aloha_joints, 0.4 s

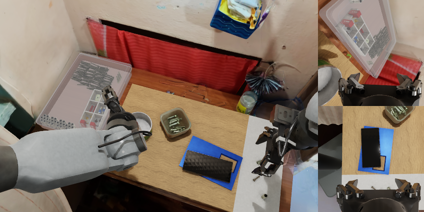R joints -51 -58 13 129 86 -30 -44, 289 -302 184, 10 14 -99, 84 -55 0, 89. L joints -61 -75 109 -110 81 -34 47, 608 42 163, 84 -1 -54, 52 25 81, 88. Camera 123 27 896, 49 -14 -86, -27 -96 0
[-1.069, -1.316, 1.903, -1.922, 1.417, -0.600, 0.814, 0.99, -0.897, -1.012, 0.219, 2.257, 1.496, -0.527, -0.776, 1.00]

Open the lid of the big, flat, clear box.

[-0.895, -1.352, 2.026, -1.984, 1.403, -0.653, 1.145, 1.00, -0.897, -1.012, 0.219, 2.257, 1.496, -0.527, -0.776, 1.00]
